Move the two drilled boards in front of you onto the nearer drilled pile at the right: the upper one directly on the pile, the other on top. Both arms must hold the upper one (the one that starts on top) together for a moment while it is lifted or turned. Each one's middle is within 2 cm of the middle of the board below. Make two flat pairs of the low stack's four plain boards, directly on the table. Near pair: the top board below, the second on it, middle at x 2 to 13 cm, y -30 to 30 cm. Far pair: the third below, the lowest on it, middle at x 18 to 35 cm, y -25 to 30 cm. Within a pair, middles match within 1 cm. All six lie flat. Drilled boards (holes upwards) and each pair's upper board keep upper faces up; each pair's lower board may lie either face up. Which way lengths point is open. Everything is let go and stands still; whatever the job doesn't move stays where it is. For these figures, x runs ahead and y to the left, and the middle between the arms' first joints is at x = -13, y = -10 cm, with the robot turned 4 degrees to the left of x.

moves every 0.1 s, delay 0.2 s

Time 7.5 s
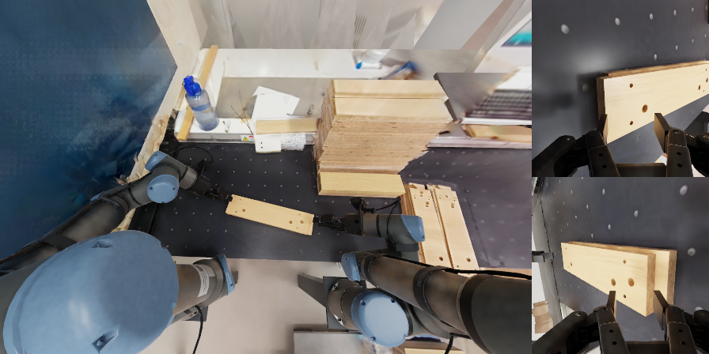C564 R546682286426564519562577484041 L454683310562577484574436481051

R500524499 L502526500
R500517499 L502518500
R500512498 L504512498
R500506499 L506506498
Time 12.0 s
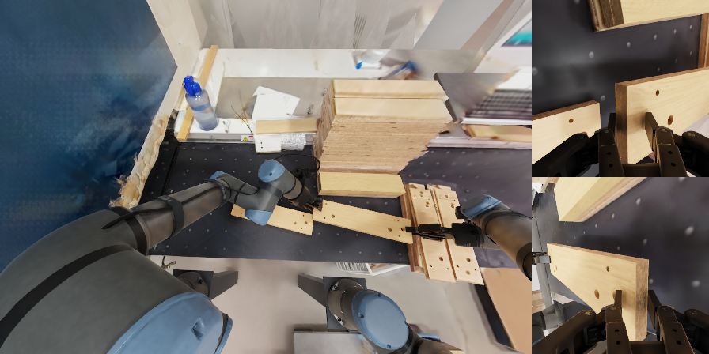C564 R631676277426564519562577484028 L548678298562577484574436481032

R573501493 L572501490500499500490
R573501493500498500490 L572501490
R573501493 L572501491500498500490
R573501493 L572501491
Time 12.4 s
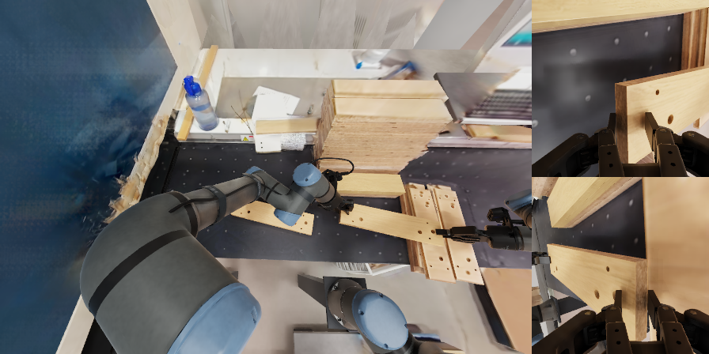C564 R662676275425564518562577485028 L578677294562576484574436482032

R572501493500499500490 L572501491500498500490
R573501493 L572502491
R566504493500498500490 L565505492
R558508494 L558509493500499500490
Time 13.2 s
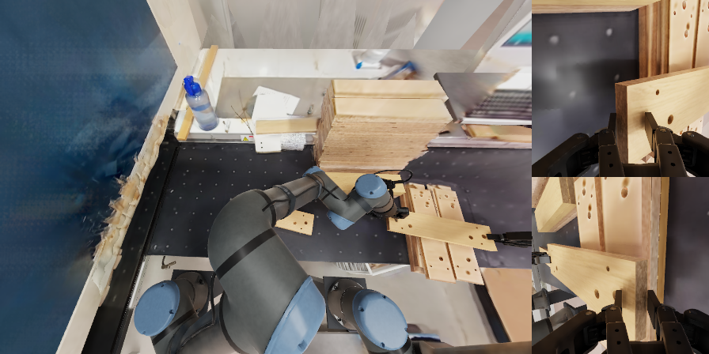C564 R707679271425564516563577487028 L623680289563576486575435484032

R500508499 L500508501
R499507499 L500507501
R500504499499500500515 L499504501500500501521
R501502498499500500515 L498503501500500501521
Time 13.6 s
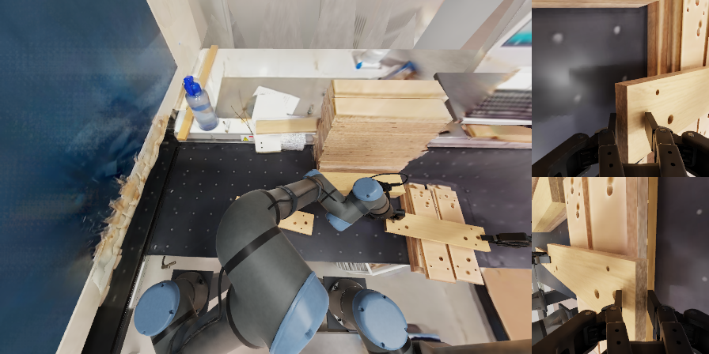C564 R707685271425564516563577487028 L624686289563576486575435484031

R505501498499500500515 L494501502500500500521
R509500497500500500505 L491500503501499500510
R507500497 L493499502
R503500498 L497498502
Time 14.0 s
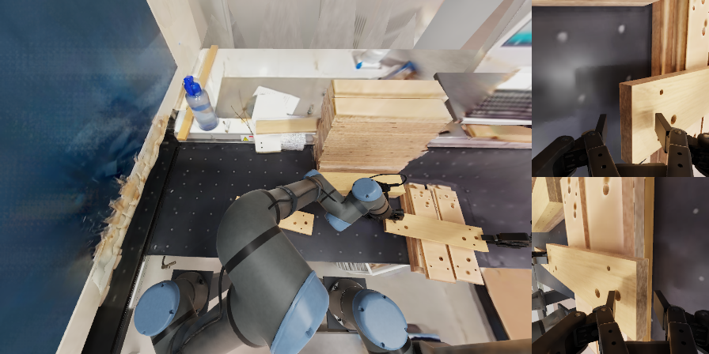C564 R708685271425564516563576486043 L622687289563577486575436484053

L500498501
L500498501
L500498501
L500498501
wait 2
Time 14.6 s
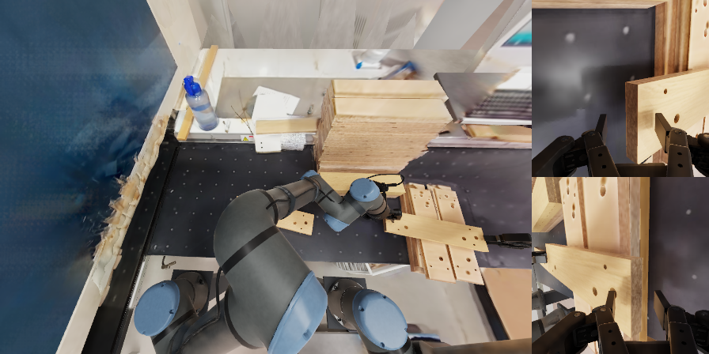C564 R710685270425564516563576487043 L621687289562577487575436484052

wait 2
R504494499 L496493501
R508487498 L492486502
R507468498501499500500 L489468502500501500500
R501454499502498499500 L490456501501503500500
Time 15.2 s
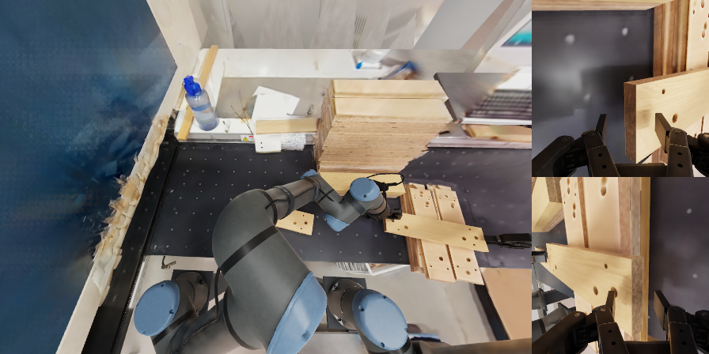C564 R710684270425564516563577486043 L620685290563577487575436484052

R470460503512489494500 L469462503511514500500
R444475507522480488500 L447478506520525500500
R421490510528472486505 L429493509526533500500
R421493511528471485505 L428496509526534500500
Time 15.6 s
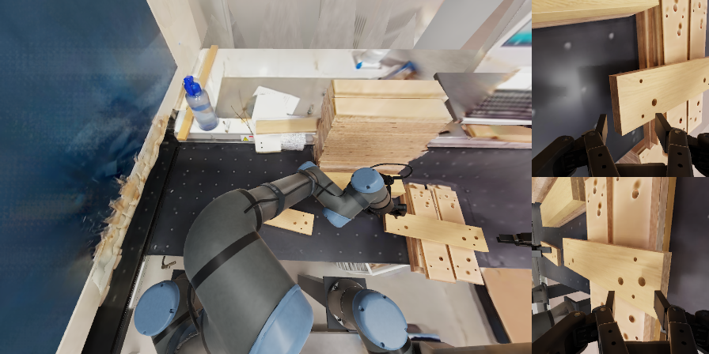C564 R706672270426566515566575498043 L612672291561578487573438472052

R419496510528470485508 L427499509525535500506
R419496510528470485500 L427499509525535500506
R419496510526469486506 L428499509524536500508
R419497511525468486500 L428500508524536501500
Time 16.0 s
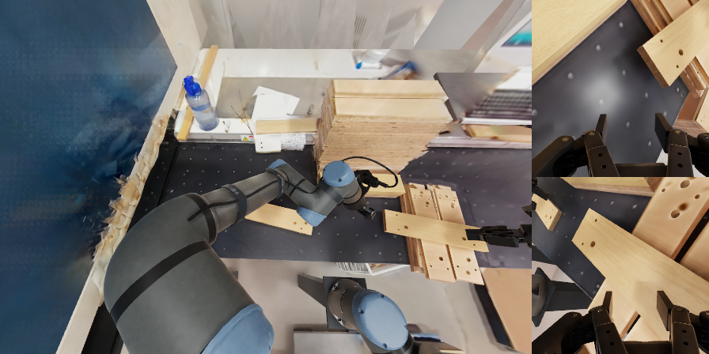C564 R676670273434573514570554547050 L586671294555582488550455426055

R419497511524467486505 L428500508523537501500
R419498510524466486500 L427500508522537501500
R419498510522466486505 L427500509521537501500
R419499510522465486500 L428500509521537501500
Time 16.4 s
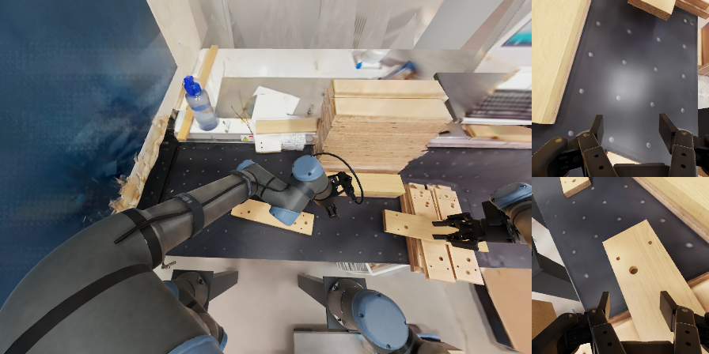C564 R646670277442580513548522585056 L559671297549586489509482402060

R418499510521465487505 L428500509520538501506
R418500510520464487500 L428501508520539501506
R419499510518463487505 L427501508519539502508
R419500510518462487500 L428501508518539502500
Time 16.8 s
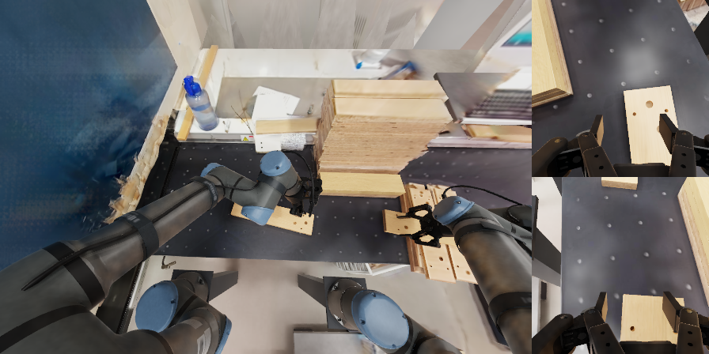C564 R616670280450586511508491599061 L533670300543590490462508408063

R421504509516463488505 L429504509516538502500
R423508509515464489500 L431509508516538502500
R427515509513466489505 L435516507514536502500
R431520508512467490500 L439520507513535502500
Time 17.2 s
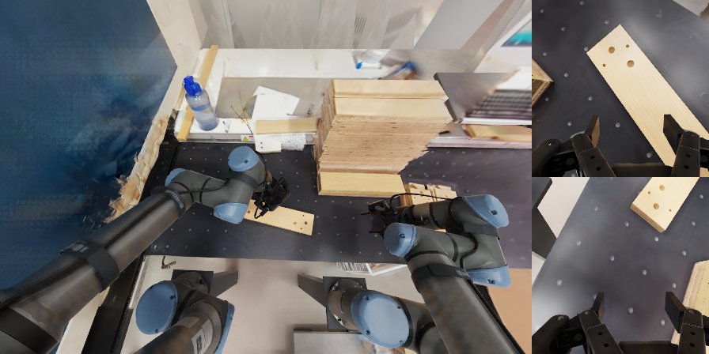C564 R587671283460591509459473587066 L506671303536593491423524441069

R433524508511468491505 L441524507511533502505
R434524508510468491500 L440525507512533502505
R438523507508470492500 L444523506510531502506
R443522506507472492500 L449521506509529502500
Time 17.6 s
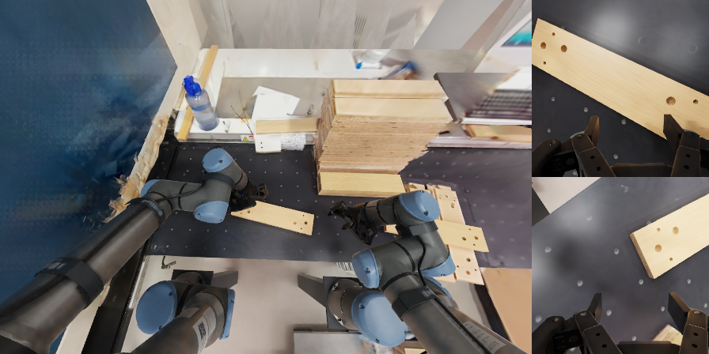C564 R561678287468594508424469558072 L483678306530595492405528485071

R458516504505479494500 L463515504506521501500
R471511503504485496500 L474512502504515501500
R487504501502493499500 L489506501502507500500
R494501501501497500500 L496503500
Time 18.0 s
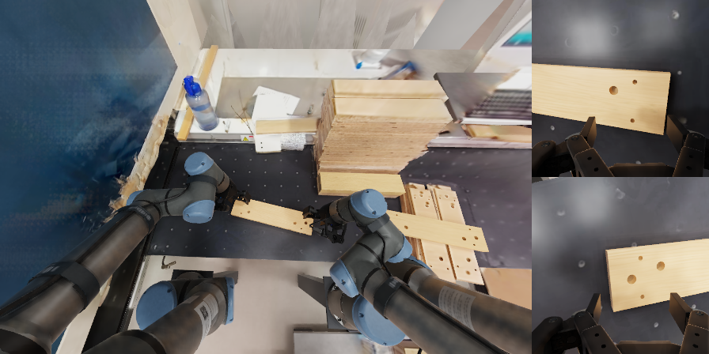C564 R543685288475596506408474528073 L466685308525596494405526519075

hold
hold
hold
hold
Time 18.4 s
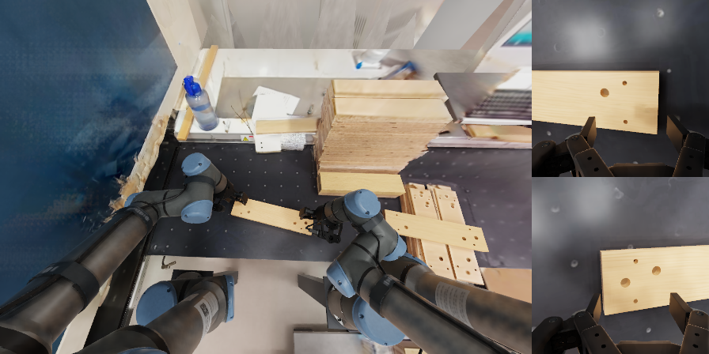C564 R540686289475597506406474524073 L464686308525597494406526524075

R498508500 L501511498
R497517499 L502521497
R498527497 L502530497
R499529497 L502530497
R499523499 L502524498
R499516500 L502516499
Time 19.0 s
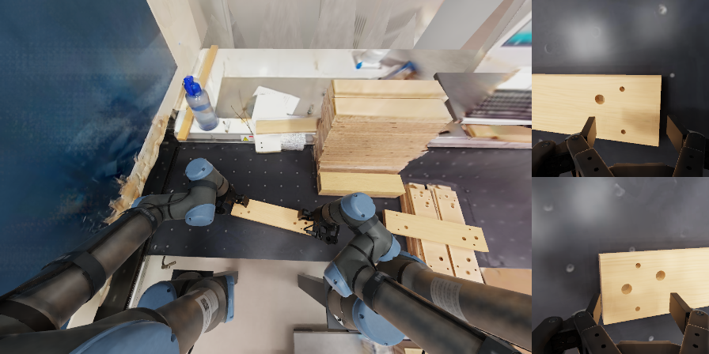C564 R539692288475596507406474523073 L465693307525597494406526524075

R498509500 L503509499
R498508500 L504507499
R497504500 L505503499
R497501501 L504501499
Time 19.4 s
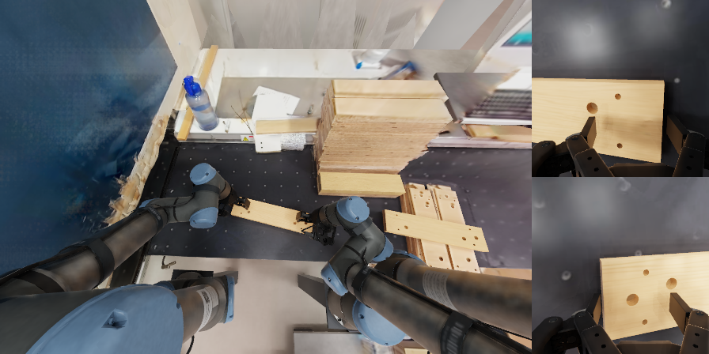C564 R539698288475596507406474524073 L466699307525597494406526524075

R497497500 L503497499
R497495501 L503495499
R497485501 L503486500
R497477502 L503479500
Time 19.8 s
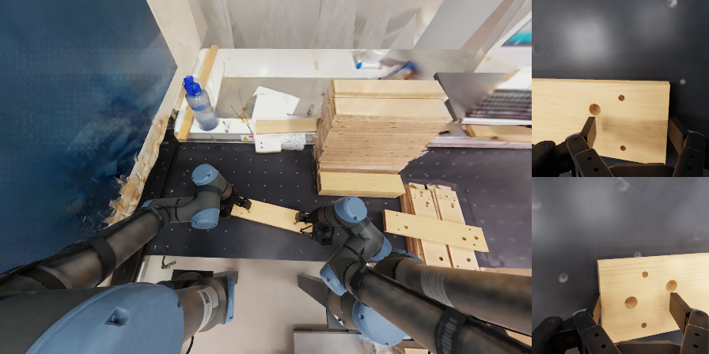C564 R538699288475597506406475524073 L467699306525597494406526524075

R496480502 L502482501
R496490502 L502492500
R496498502 L502500500
R497498502 L502500500
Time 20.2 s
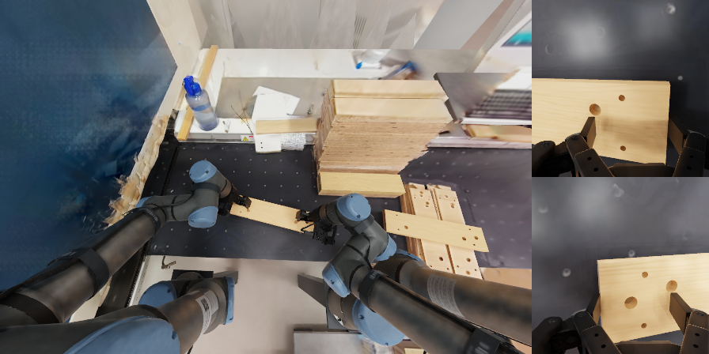C564 R538693288476597506406475524073 L467693306525597494406525524075

R497498502 L502500500
R497497502 L502500499
R497497502 L502500499
R497497502 L502500499
R504495501 L509497498
R511492500 L516494498
R526486498 L532488496
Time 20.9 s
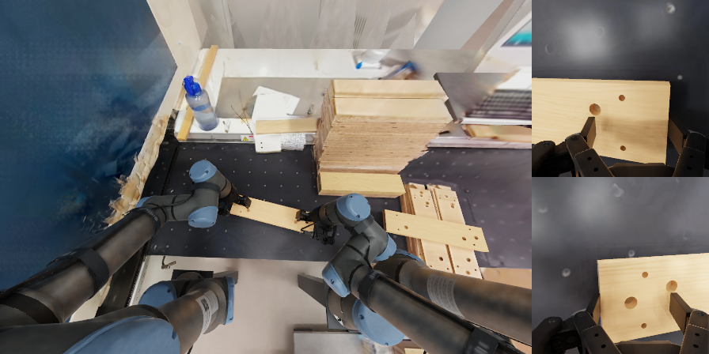C564 R538693288476597506406475524073 L467693306525597494406525524075

R535483497 L541485496
R550477495 L556479494
R558474495 L563476493
R565471494 L570473491
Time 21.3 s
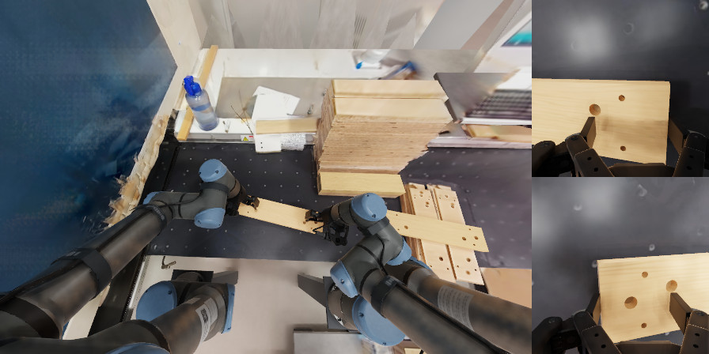C564 R549689287476597506406475524073 L478689305525597494406525524075

R565471494 L571473491
R566471494 L571473492
R566472494 L571474492
R567475494 L572477492
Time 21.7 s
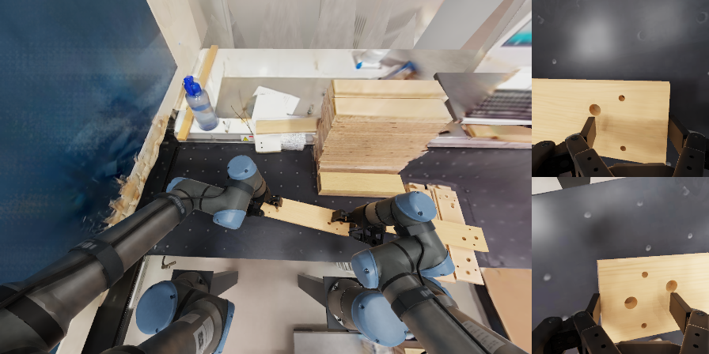C564 R573680284476597506406475524073 L502680302525597494406525524075

R567480493 L572481491
R568488493 L573488490
R568493494 L573493490500499500500
R569498494500499501500 L573498490
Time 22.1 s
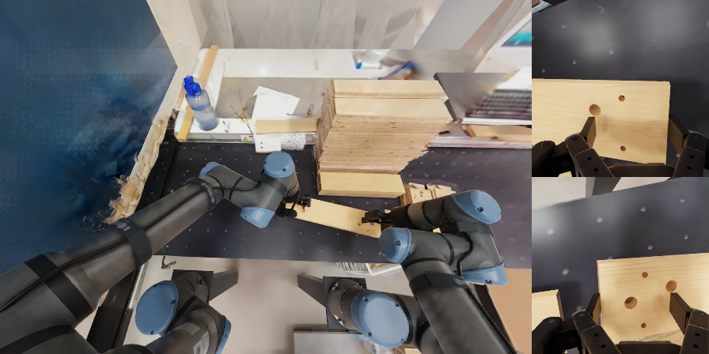C564 R599671282476597506406475524073 L527672300525597494406525524075

R569499494 L573499491
R569500493 L573500490
R569500493500499500500 L573499490500499499500
R569500493 L573499490
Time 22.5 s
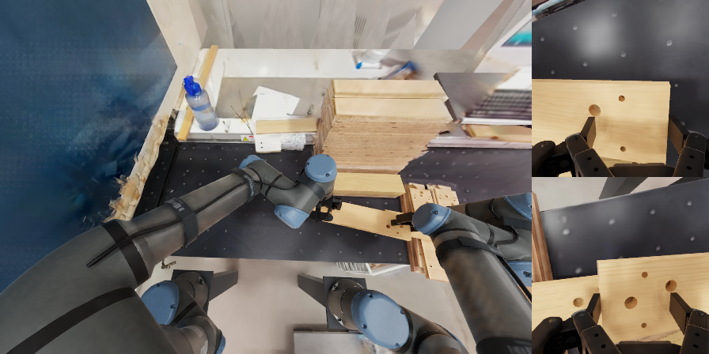C564 R624670279475597506406474523073 L553671297524597494406525523075

R569501493 L573499490
R569501493 L573500490
R569501493500499501500 L573500489
R569501493 L573500490500499499500
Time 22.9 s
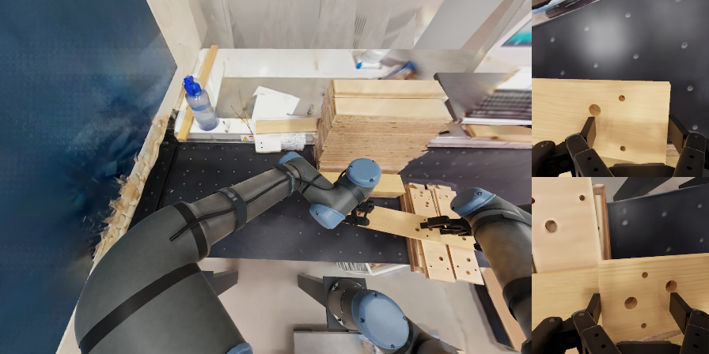C564 R647670277476597506406475522073 L576671294525597494406525522075

R569501493 L573500490
R569501492 L573500490
R569501492500499501500 L573500489
R561505493 L565504490
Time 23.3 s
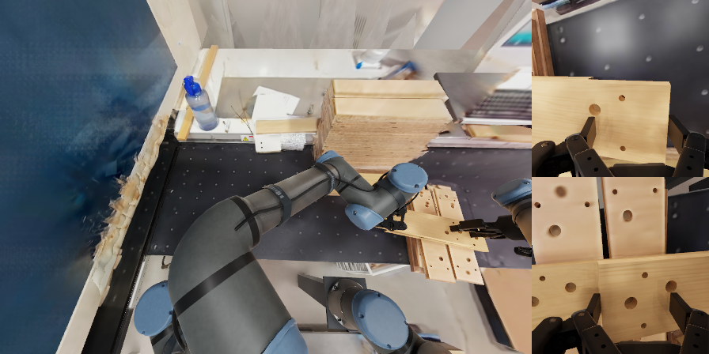C564 R673670275475597506406475521073 L602671291525597495406526521075

R554509494 L557508491500499500500
R532517496 L535516494
R515523498 L519521495
R501521500 L505519498
